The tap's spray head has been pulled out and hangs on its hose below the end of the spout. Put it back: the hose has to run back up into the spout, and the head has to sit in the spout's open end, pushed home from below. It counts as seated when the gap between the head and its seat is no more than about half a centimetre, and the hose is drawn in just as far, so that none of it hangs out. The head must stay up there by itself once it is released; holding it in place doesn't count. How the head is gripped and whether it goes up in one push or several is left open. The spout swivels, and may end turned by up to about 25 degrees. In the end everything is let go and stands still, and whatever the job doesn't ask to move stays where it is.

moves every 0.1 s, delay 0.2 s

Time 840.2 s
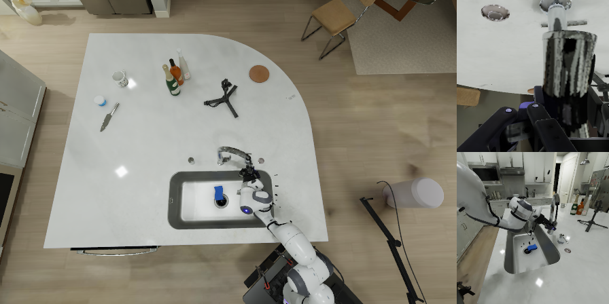C573 R543838332517556581402500521040e598765191

R500421508515514475490
R497429510514512478490
R495445511511509483490
R494456511509507486490
R494466509507505490490
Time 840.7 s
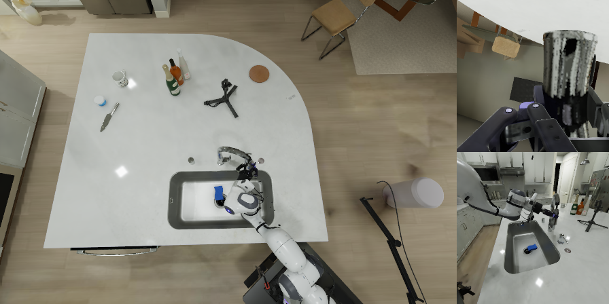C573 R543815334543535583410522537040e588767188

R494471508505504493490
R495477505504502495490
R496481504503501496490
R496484502503501497490
R496484502503501498490
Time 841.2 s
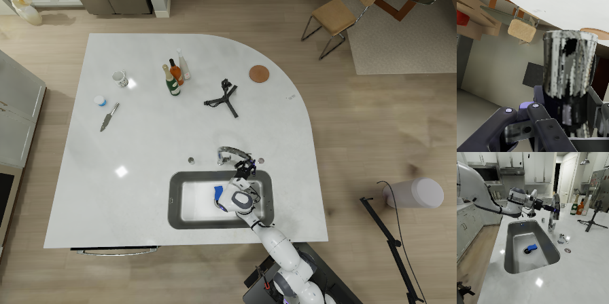C573 R542808336550527582414528543040e583772189

R496485501503501498490
R496485501502501498490
R497486501
R497489501
R498492501
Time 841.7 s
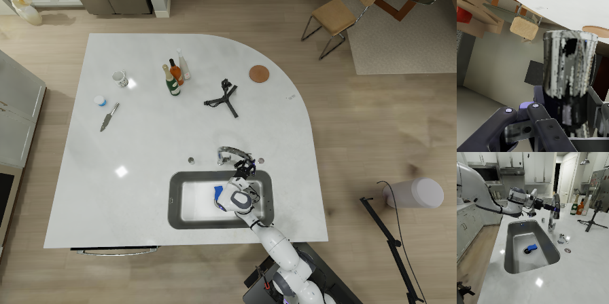C573 R541806337551526582415529544040e582773190

R499494500
R499496499
R499496499
R499496499
R499496499
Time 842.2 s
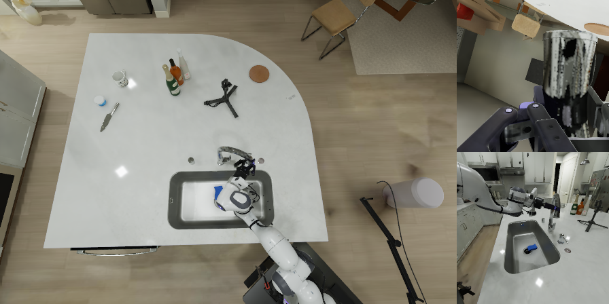C573 R541805337552525582415530544040e582774190

R499496499
R499496499
R499496499
R499496499
R499496499
R499496499
R501506498
R503515497
R503515496501499501540
R502515496501499500540
R501514493500499500540
R503520489498500499539
R499524476496501498529
R494525464495502498520
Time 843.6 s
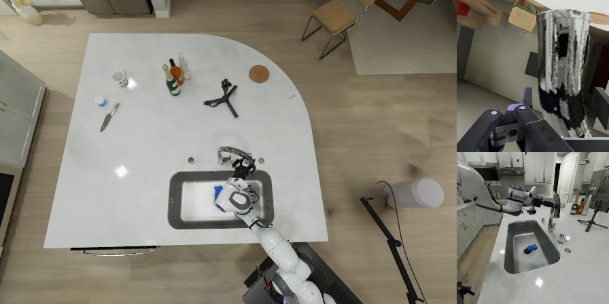C573 R539801337550522584414526544058e582773189

R489523450495502497510
R486521439495503497500
R492523443494504497500
R499526450493504497500
R511532466493504497500
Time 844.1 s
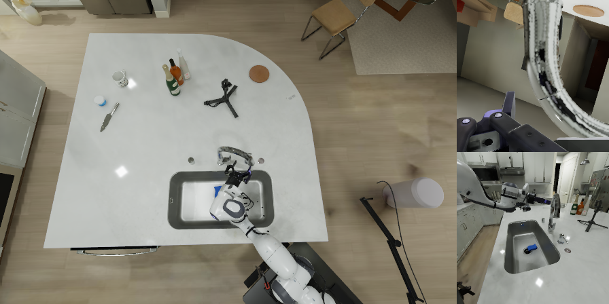C573 R528795326547520586413524543088e579768184

R519536479492504497500
R523539487492504497500
R523540490492505498500
R522540491493505498500
R521539492493504498500
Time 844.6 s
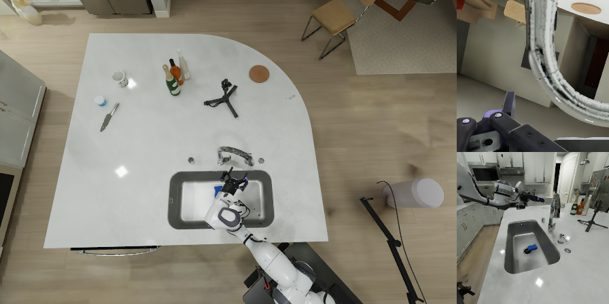C573 R524793318547520586413524542088e579763179

R517535493493503498500
R512527493495502498500
R506517494497501498500
R501509495
R499503497
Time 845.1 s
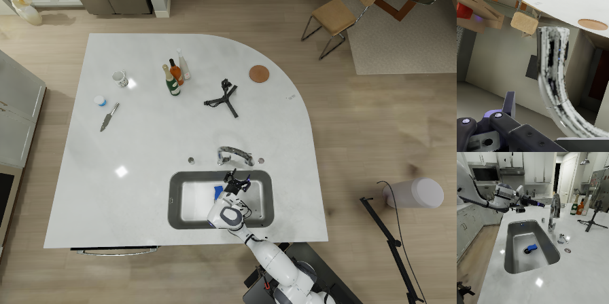C573 R529801316551524583415527544088e580763179

R498499499
R498498500
R498498501
R498500501
R499500502
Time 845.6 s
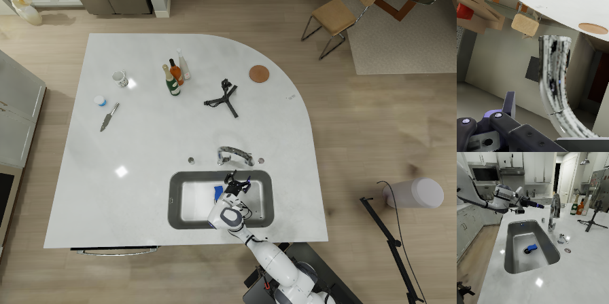C573 R529803315551524583415529544088e580762179

R499500502
R499500502
R499500502
R499500502
R499500502
R499500502
R499500502
R499500502
R499500502
R499500502
R499500502
R499500502
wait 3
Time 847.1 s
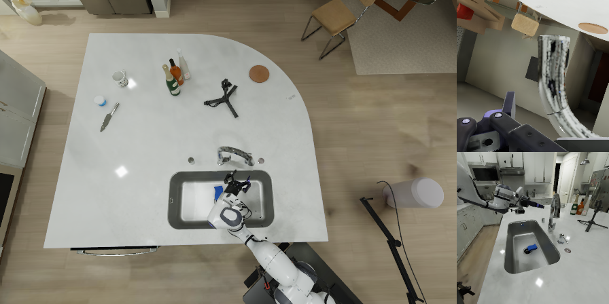C573 R529803315551524583415528544088e580762179

done
